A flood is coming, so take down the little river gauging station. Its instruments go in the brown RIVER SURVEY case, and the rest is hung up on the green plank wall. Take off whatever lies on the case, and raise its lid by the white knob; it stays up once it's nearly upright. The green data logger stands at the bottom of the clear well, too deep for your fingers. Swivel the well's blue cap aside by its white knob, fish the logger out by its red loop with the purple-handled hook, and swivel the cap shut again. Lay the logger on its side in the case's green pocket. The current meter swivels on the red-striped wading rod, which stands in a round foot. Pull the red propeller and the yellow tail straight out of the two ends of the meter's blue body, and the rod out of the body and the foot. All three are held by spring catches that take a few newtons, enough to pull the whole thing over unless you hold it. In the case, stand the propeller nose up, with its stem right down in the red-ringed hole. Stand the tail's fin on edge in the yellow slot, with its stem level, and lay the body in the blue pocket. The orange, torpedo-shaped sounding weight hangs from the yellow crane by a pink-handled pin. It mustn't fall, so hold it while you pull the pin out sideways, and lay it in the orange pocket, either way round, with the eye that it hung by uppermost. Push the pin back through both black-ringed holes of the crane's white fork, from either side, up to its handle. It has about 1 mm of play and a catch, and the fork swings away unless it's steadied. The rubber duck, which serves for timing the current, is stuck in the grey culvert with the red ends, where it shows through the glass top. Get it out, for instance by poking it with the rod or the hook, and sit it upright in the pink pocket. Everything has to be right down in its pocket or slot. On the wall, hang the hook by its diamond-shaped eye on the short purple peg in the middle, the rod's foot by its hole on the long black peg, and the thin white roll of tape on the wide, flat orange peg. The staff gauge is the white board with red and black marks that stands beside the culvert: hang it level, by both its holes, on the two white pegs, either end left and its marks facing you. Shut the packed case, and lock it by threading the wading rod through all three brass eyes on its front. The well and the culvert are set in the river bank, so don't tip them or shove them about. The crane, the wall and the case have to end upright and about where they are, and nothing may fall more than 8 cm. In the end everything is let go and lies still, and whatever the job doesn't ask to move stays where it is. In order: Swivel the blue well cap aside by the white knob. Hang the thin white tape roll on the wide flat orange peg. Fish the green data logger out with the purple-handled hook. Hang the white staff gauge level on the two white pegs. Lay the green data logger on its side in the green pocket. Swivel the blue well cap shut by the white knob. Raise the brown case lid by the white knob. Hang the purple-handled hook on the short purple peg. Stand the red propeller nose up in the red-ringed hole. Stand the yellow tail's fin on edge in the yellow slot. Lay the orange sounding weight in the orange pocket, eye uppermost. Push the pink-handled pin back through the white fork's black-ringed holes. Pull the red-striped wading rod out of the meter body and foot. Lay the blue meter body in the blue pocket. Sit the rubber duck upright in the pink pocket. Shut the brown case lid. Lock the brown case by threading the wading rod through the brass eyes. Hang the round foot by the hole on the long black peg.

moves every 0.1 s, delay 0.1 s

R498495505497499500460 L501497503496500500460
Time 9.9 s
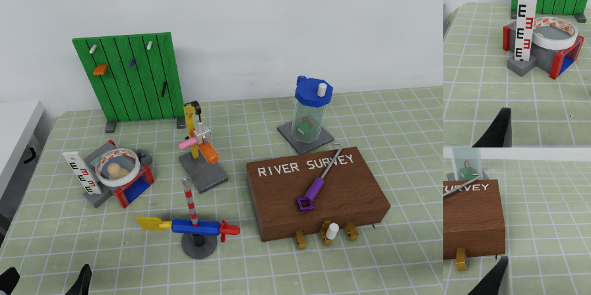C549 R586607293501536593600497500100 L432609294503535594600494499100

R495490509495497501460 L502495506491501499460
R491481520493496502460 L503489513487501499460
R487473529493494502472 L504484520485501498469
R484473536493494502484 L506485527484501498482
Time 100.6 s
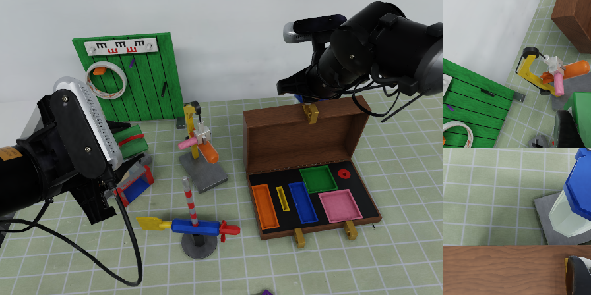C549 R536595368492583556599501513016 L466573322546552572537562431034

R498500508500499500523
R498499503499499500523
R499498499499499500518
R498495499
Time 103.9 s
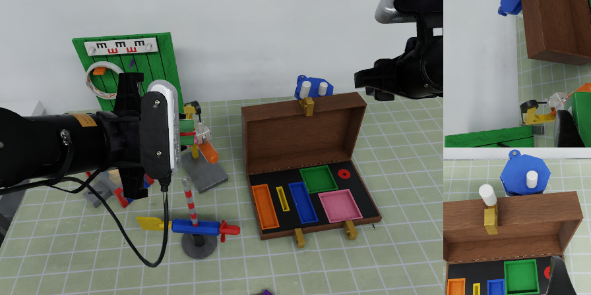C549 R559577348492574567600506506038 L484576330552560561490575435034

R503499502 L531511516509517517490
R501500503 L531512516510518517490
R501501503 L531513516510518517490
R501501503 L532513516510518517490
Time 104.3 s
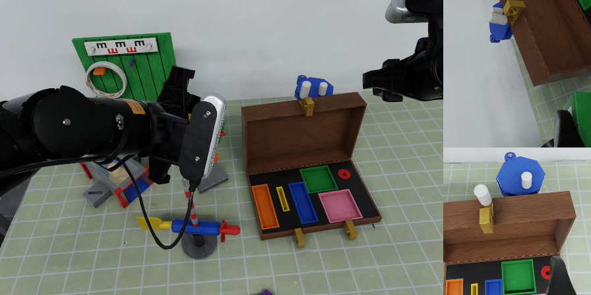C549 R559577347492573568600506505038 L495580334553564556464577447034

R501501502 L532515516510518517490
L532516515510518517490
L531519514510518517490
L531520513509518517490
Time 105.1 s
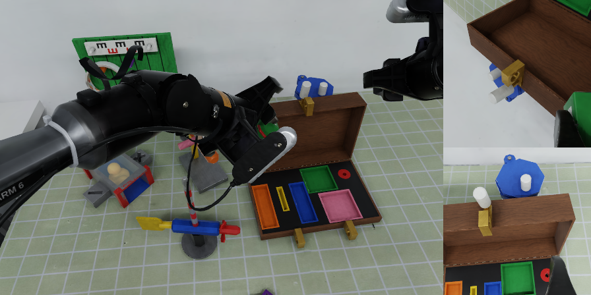C549 R560577348491573568600506506038 L514590343550570551427566481034

L529527510510519517490
L529527510510519517490
L528528510510518517490
L528528509510518517490
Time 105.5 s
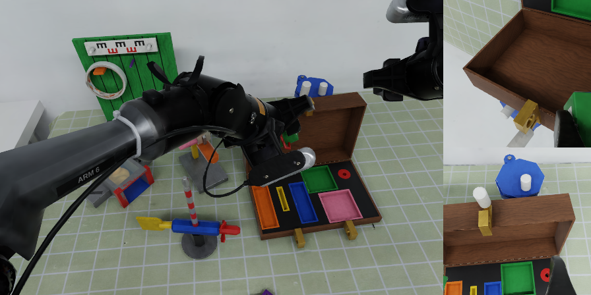C549 R560577348491573568600506506038 L524598347548573549415553503034

L527529508510519518490
L527529508511519518490
L526529508511519517490
L526529508511519517490
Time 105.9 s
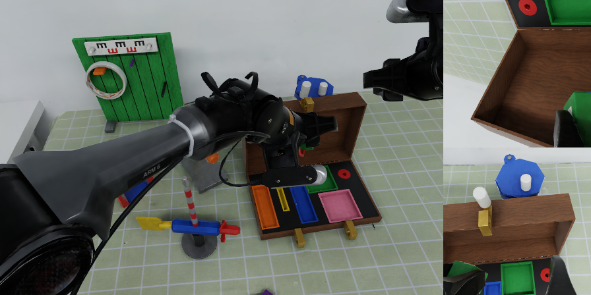C549 R560577348491573568600506506038 L534608350544576548411534528034

L525528507511518517490
L525529506511518517490
L523530505511518517490
L521529505510517516490
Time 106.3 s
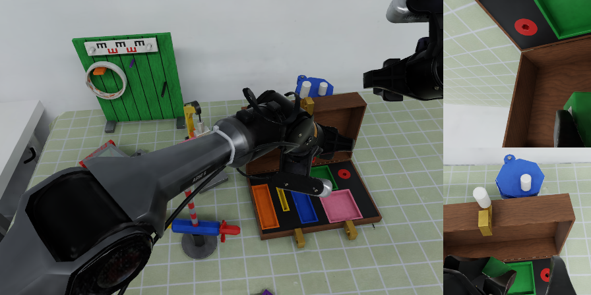C549 R560577348491573568600506506038 L543617352541577549414516548034

L514521502507513512490
L508520500505508508490
L505520500503505505490
L505520500503504504490
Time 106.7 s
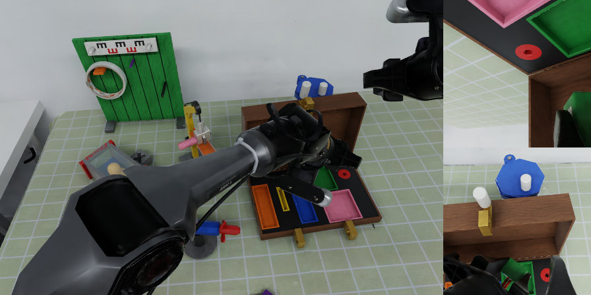C549 R560577348491573568600506506038 L546623353539578549418505557034

L505519500502504503490
L504516499502503502490
L503513499502503501490
L502512499
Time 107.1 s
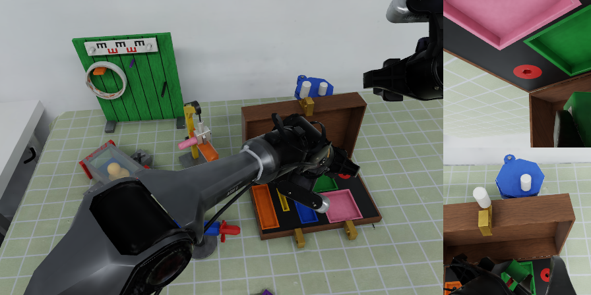C549 R560577348491573568600506506038 L547628354539578549419503559034

L501514498
L500516498
L499515497
L499512497
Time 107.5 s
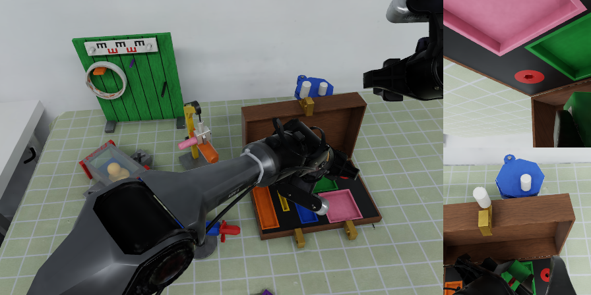C549 R560577348491573568600506506038 L547631354540577550420503560034

L499509497
L500507498
L499507498
L499507497
L499506498
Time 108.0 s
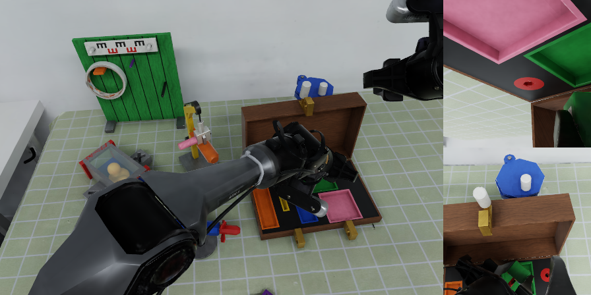C549 R560577348491573568600506506038 L547632354539577550420502560034

L500505498
L500503498
L501502498
hold
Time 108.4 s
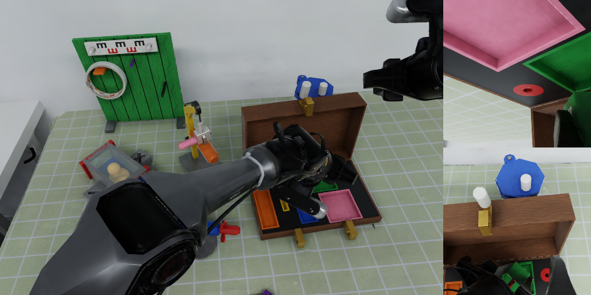C549 R560577348491573568600506506038 L547633353539578549420501560034

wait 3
L500502500
L499503501499499501490
L499507500
L499509500
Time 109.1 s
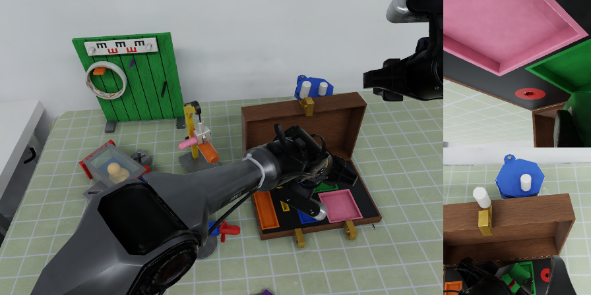C549 R560577348491573568600506506038 L547634353539578549420501560034

L499510501
L499511501
L499511501
L499511501
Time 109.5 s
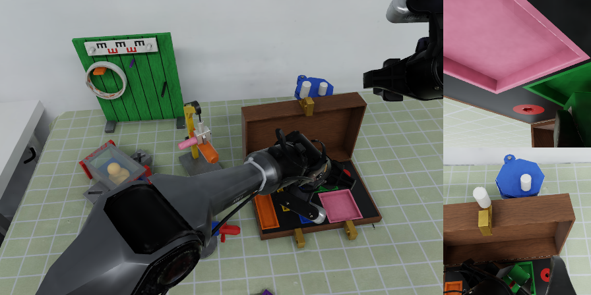C549 R560577348491573568600506506038 L547637353538578549420501560034

L499507501
L499503501
L498501501
hold
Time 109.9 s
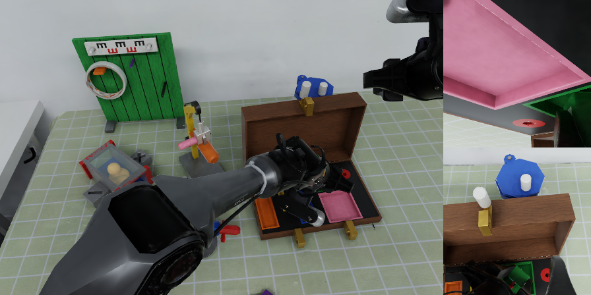C549 R560577348491573568600506506038 L547640353538579549420501560034

L499500501499499501514
L499499501499499501513
L499499501500500500511
hold
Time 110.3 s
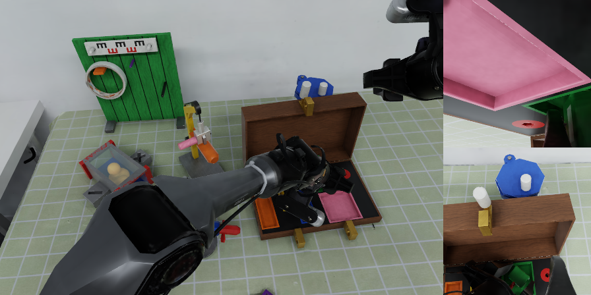C549 R560577348491573568600506506038 L547640353538579549420501560045

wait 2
L500487500
L501475499
L499465496498497499500
L497459495497494498500
L492467490494488497491
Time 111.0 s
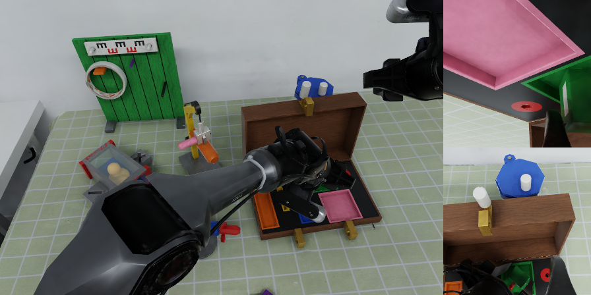C549 R560577348491573568600506506038 L546632353536579549419501558045

L488478485492484497491
L486488480490480496495
L483495478489479497500
L482499477489478497500
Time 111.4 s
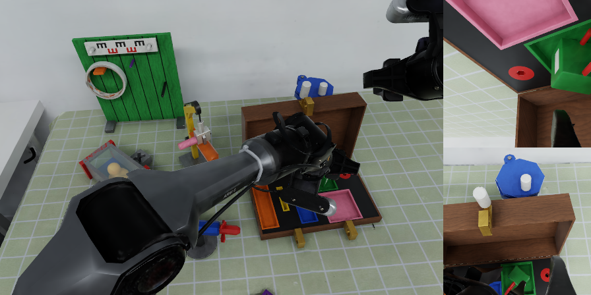C549 R560577348491573568600506506038 L543626349532582548410509543037

L482500477489477497500
L482500477490477497500
L482501476490477497500
L482501475490477497500
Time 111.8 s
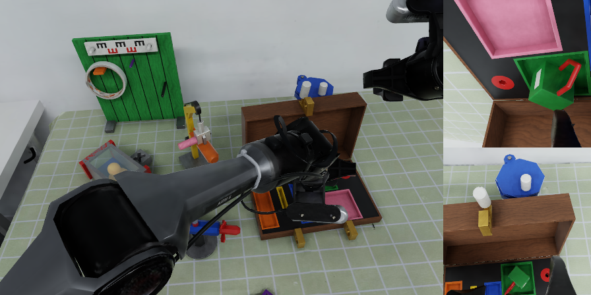C549 R560577348491573568600506506038 L538626343523586545403516518037

L482502475490477497500
L482502474491477497500
L482502474491477497500
L482502473491476498500
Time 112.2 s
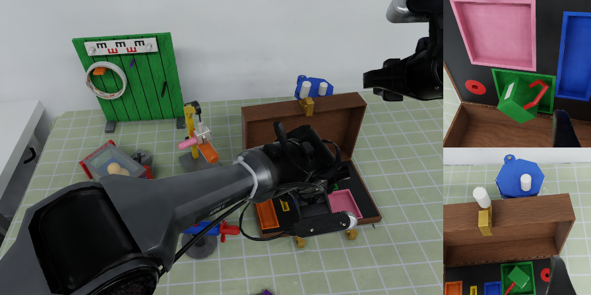C549 R560577348491573568600506506038 L532627336515590541402520492037

L482502473491476498500
L482502473491476498500
L481503473492476498500
L482503472492476497500
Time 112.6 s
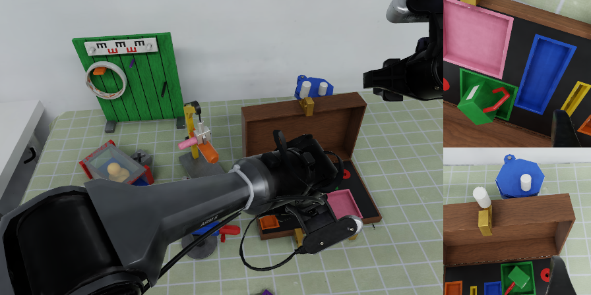C549 R560577348491573568600506506038 L526627328507593535410521462037

L482503471492475497500
L483503471492475498500
L483503471492475498500
L482503471492475498500
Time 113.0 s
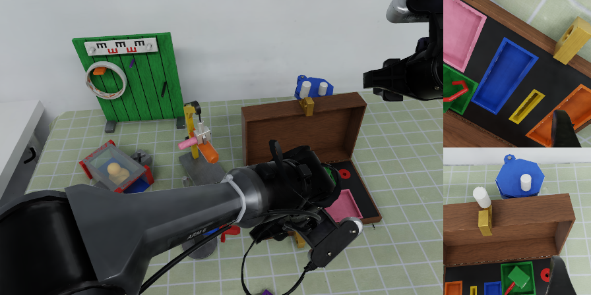C549 R560577348491573568600506506038 L522628321502595531422521441037

L483503471492475498500
L484503471492475498500
L484503471492475499500
L484503471492475499500
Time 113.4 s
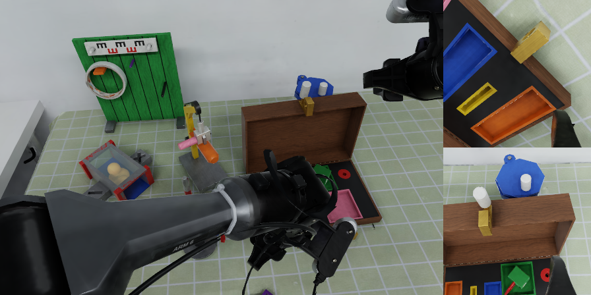C549 R560577348491573568600506506038 L516629314498597524441518421037

L484503471492475499500
L485503471492475499500
L486502471492475499500
L486502471492475499500
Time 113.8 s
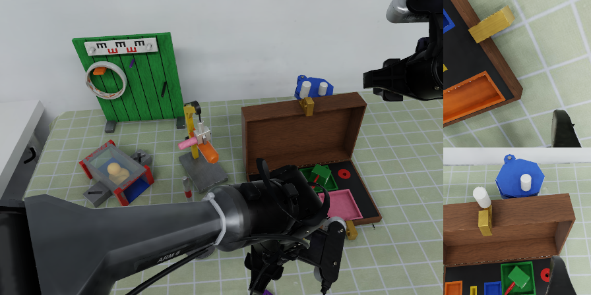C549 R560577348491573568600506506038 L511630306494599515464512407037

L487501473493477499500
L490501479495483500500
L492500482495485500500
L493500483495487501500
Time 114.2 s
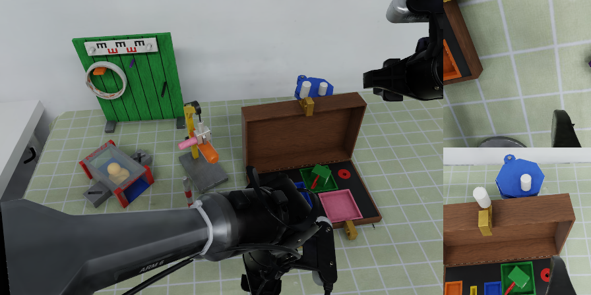C549 R560577348491573568600506506038 L508630300493599508487507401037

L493500483495487501500
L493500485496488501500
L494500488497492501500
L495500489497493501500
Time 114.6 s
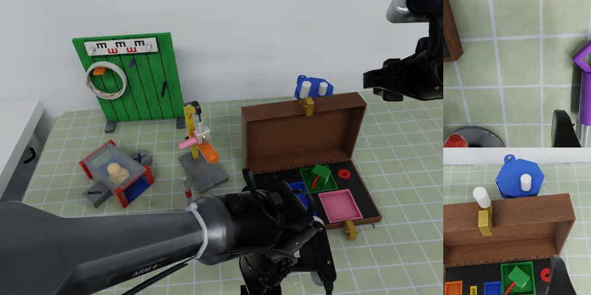C549 R560577348491573568600506506038 L506630296492600503501503400037

L494500488497493501500
L494500487497491501500
L494500488497492501500
L496500490497494501500
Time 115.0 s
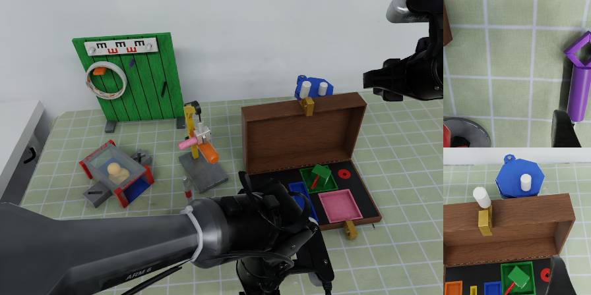C549 R560577348491573568600506506038 L505630294492600501507502400037

L497500493498497501500
L497500494
L497500495
L497499495
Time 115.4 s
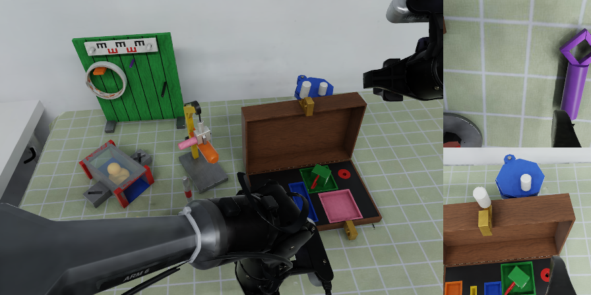C549 R560577348491573568600506506038 L504630293492600500510501401037

L498499496
L499500497
hold
hold
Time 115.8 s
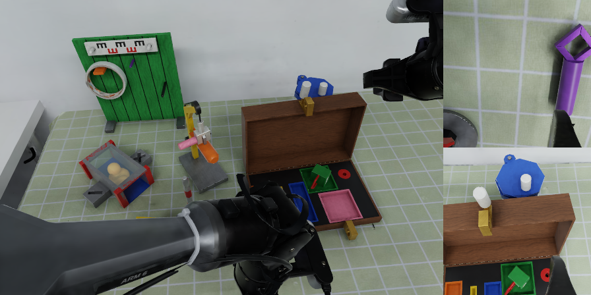C549 R560577348491573568600506506038 L504630292492600499511500401037

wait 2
L498508502500500499500
L497516504
L497523505501501497500
L498525506501501496500
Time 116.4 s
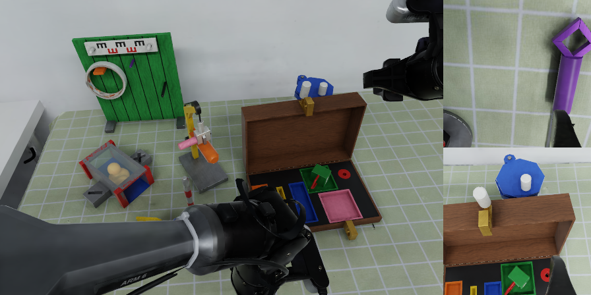C549 R560577348491573568600506506038 L503632292491600498511499401037

L499524506501501497500
L500521505
L501518505
L500515504
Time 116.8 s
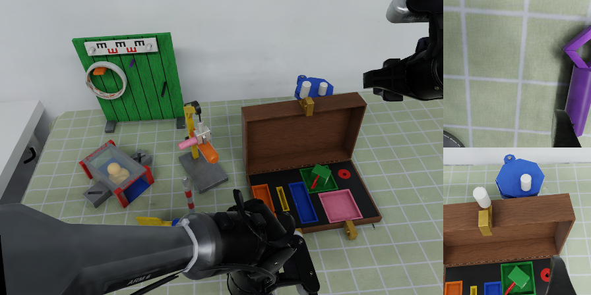C549 R560577348491573568600506506038 L502639292494600499511500401037

L500514504
L500511504
L501511504
L500511504
